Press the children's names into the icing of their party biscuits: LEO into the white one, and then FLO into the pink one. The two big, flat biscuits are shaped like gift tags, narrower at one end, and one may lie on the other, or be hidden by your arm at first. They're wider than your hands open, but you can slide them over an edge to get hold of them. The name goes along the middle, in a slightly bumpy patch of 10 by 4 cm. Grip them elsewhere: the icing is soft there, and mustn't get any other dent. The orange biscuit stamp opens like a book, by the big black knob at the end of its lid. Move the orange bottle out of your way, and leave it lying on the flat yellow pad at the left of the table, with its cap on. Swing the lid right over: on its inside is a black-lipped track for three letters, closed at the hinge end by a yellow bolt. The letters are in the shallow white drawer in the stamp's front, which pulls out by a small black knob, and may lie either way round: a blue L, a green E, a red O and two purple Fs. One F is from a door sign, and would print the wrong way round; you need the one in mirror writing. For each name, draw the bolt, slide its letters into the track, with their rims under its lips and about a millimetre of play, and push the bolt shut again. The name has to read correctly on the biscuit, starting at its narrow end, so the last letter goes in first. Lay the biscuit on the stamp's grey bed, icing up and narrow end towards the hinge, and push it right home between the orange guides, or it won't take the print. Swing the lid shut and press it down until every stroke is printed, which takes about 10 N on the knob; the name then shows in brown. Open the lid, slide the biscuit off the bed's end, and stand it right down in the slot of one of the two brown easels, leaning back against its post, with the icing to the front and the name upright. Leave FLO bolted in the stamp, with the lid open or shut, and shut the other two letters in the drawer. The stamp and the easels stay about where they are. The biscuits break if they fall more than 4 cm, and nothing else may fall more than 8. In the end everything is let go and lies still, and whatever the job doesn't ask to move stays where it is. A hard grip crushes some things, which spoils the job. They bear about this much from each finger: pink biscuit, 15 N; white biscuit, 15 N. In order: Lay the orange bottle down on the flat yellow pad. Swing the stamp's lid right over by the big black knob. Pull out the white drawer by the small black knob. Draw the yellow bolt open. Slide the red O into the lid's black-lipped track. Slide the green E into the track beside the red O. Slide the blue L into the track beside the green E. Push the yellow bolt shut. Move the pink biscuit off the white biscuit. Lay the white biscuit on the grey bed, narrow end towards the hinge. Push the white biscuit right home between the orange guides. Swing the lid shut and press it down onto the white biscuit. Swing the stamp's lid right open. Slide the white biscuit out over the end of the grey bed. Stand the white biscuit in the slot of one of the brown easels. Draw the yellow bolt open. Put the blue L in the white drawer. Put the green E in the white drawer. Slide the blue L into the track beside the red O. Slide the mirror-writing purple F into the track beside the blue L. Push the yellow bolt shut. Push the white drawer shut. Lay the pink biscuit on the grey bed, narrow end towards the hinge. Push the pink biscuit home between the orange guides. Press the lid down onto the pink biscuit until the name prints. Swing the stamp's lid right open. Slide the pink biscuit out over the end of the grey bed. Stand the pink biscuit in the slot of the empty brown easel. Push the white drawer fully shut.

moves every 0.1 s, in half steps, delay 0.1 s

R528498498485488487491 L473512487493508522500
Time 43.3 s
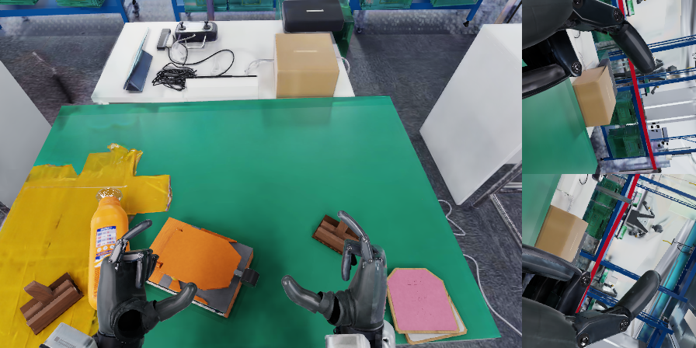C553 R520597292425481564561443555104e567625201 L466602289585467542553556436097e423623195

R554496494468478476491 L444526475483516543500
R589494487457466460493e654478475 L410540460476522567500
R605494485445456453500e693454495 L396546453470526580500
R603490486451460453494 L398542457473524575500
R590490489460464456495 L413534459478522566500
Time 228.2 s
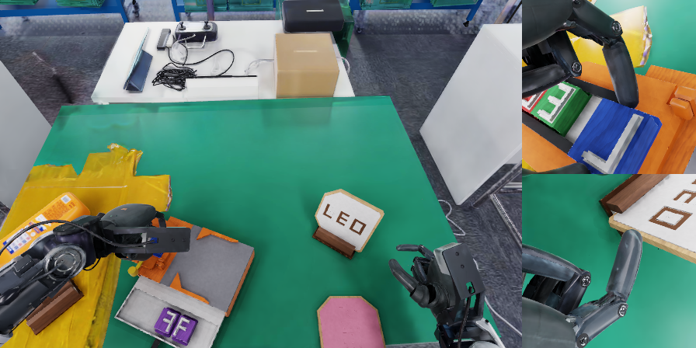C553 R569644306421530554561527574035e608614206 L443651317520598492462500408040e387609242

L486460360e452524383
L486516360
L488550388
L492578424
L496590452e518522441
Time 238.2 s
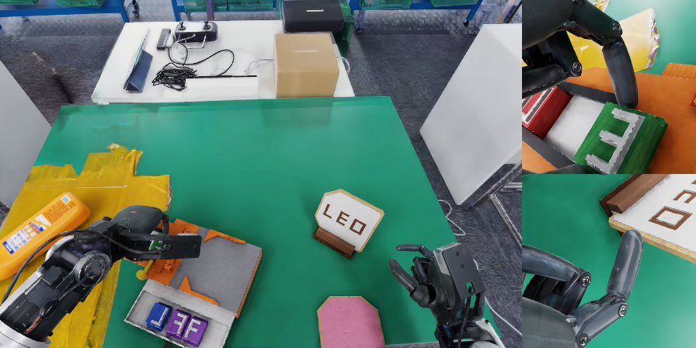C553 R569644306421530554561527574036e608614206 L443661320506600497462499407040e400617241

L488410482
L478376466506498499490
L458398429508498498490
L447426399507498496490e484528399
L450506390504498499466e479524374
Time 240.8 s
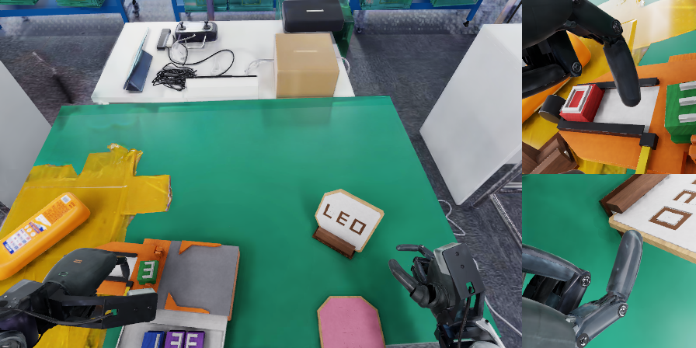C553 R569644306421530554561527574036e608614206 L431648292508600500462503407046e389619214

L505510503512538516500
L506516509520558526495
L508522510525574531495
L506522509523570530494
L504520509520562528495
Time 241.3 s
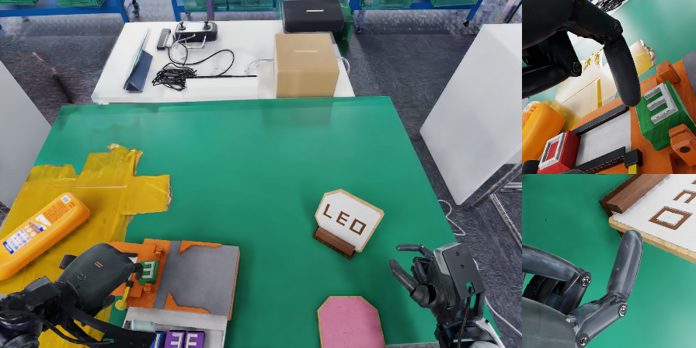C553 R569644306421530554561527574036e608614206 L434652293492598519420505440044e378612222

L506518511520558524493
L506518511520556524495
L506516509517550523494
L506514509514544519500e485466546
L502508508511528512500e484466540
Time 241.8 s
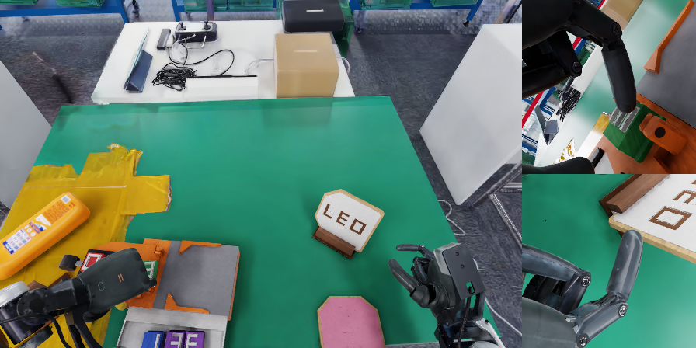C553 R569644306421530554561527574036e608614206 L437657295487591540401493485031e373605232

L495502507506514507500
L498500502500502502500
L496498501500494498500
Le492486510
Le492486512
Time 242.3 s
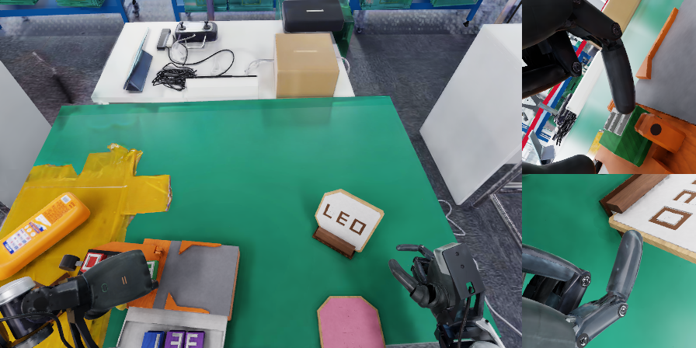C553 R569644306421530554561527574036e608614206 L437657295487590541401492488031e372602236

L498498502
hold
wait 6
L522520506498500502500
L543540509
L529534504
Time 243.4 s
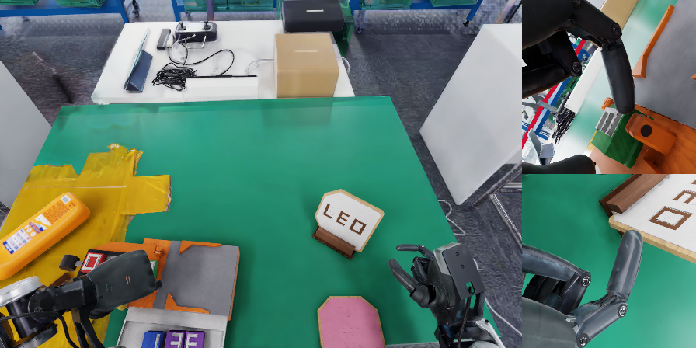C553 R569644306421530554561527574036e608614206 L441661297486590541401490488031e373601238

L500520500e501494512
L491508498e492486512
L492498502
hold
hold
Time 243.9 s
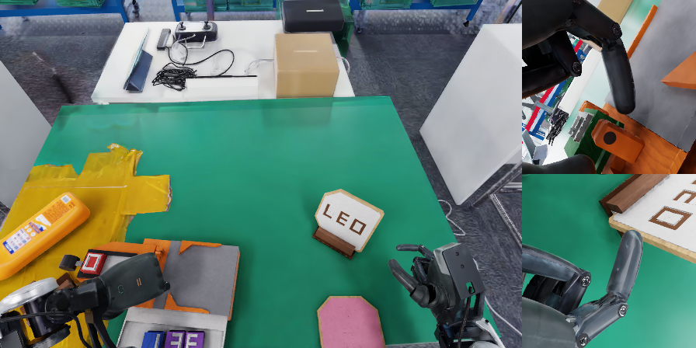C553 R569644306421530554561527574036e608614206 L441663297486590542401491488031e375602241

L498502498498500500471
L500502498498500500471
L498500500500500500490
L498500500500500500490
L498500500500500500490
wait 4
L503500522500514500490
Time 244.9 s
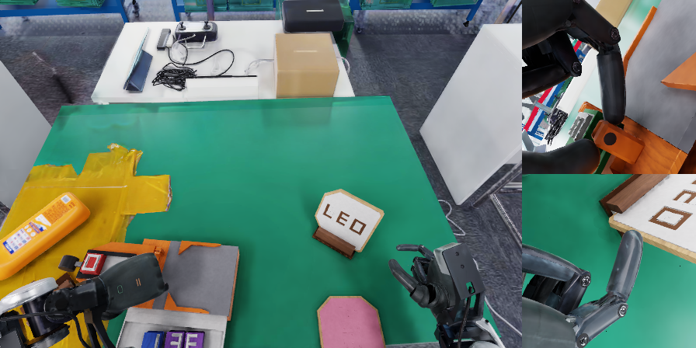C553 R569644306421530554561527574036e608614206 L441663296487590541401491488014e375601242

L505500544500528500490
L508500545502524502490
L507500533502518502490
L510500527500516502490
L511500524500516500490
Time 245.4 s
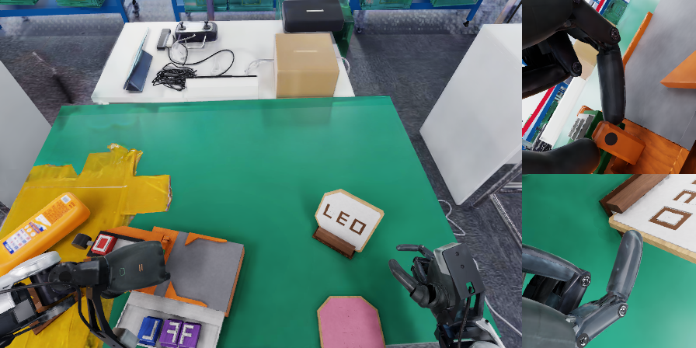C553 R569644306421530554561527574036e608614206 L441663305495590543401490508013e378600247

L513500522502514500491
L500500500500500500492
L500500500500500500493
L499502496498506498493
L502502500
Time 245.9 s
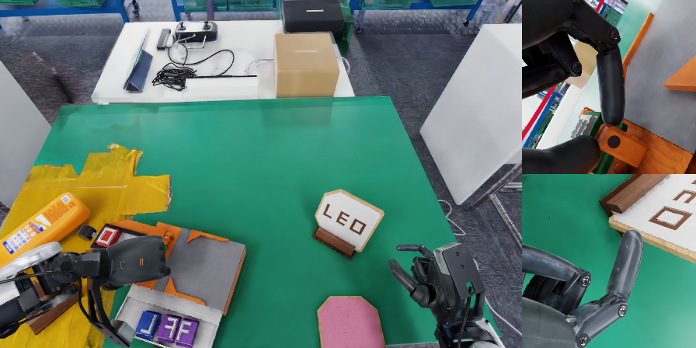C553 R569644306421530554561527574036e608614206 L441662307497590543401491512011e379599249

hold
L504502499
L504502499
L504502499500500500523
L504502499500500500523
L504502499500500500515
L503500497500500500505
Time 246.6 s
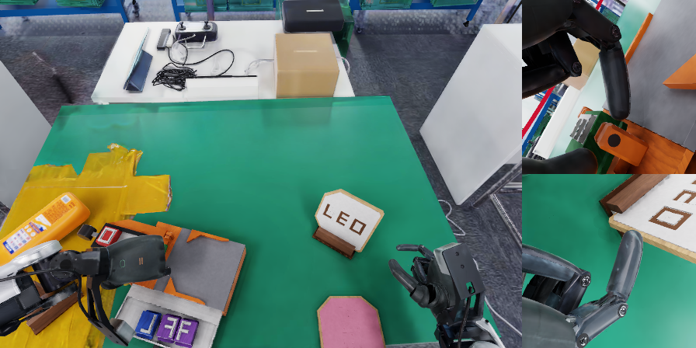C553 R569644306421530554561527574036e608614206 L441663307497590543401491512025e379599250

hold
hold
hold
L500484500
L500468500
L499458506
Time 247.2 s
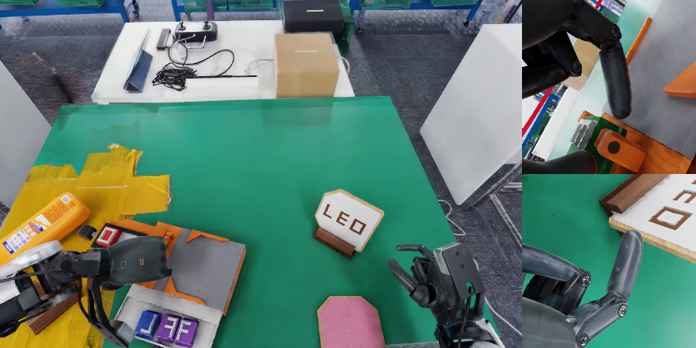C553 R569644306421530554561527574036e608614206 L442660306497590542401490512026e378599249

L498458509500498500500
L496474511487452486506
L497490513476408474506
L497502507476416476508
L503500505481436480507
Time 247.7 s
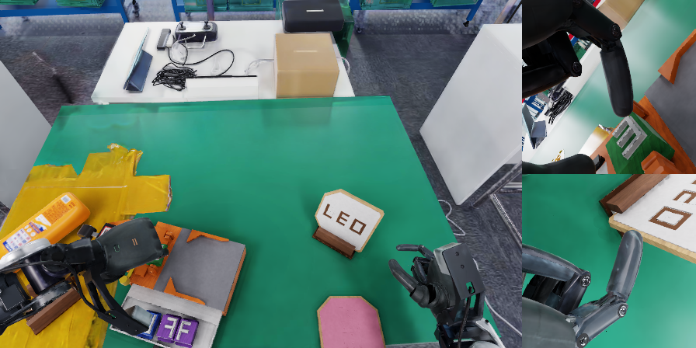C553 R569644306421530554561527574036e608614206 L441655309491596527406501465031e378602246

L500498510481440480508
L502498510481438480506
L502498510482438481508
L502498508482440481507
L500498510484442483507
